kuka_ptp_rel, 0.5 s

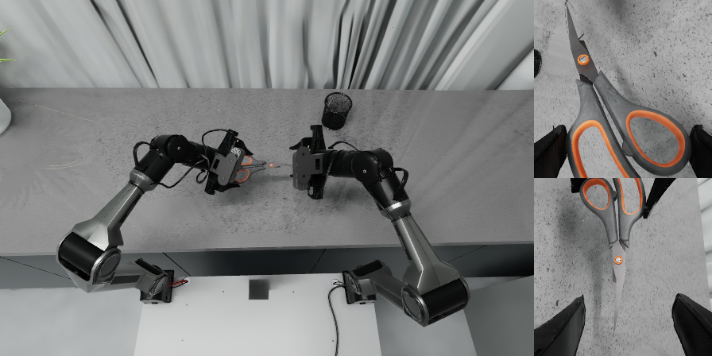R joints 19 65 -69 29 60 -90, 242 -97 221, 42 62 -67, 83 4 56, 60. L joints -30 80 -73 -31 61 102, 255 41 161, 17 -66 -73, -77 37 -51, 85. Camera -153 -30 887, 46 0 -89, 0 -100 0

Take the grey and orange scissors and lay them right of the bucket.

R: PTP_REL {A1 1.27, A2 3.24, A3 -3.37, A4 -0.47, A5 2.05, A6 -1.08}
R: GRIP(59.8)
L: PTP_REL {A1 0.66, A2 -0.01, A3 -0.68, A4 -1.32, A5 2.37, A6 3.38}
L: GRIP(44.1)
